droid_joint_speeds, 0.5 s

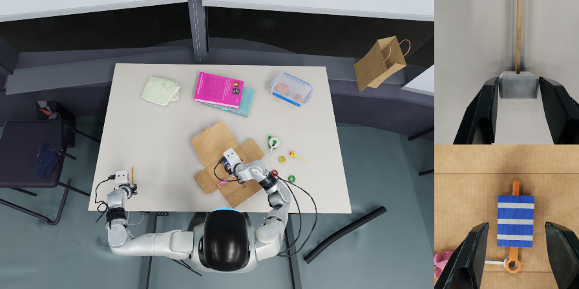R joints -60 -33 36 3 95 73 -42, 321 -37 52, 40 29 -87, 55 -83 -2, 45. L joints 10 92 -1 17 -82 45 -17, 213 410 34, 40 4 -92, 14 -99 1, 34. Camera 57 32 1079, 33 -1 -94, 2 -100 1

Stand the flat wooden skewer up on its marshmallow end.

[0.07, -0.24, -0.13, -0.22, 0.13, 0.05, 0.00, 0.35, 0.14, 0.04, 0.12, -0.12, -0.07, 0.00, 0.15, 0.72]
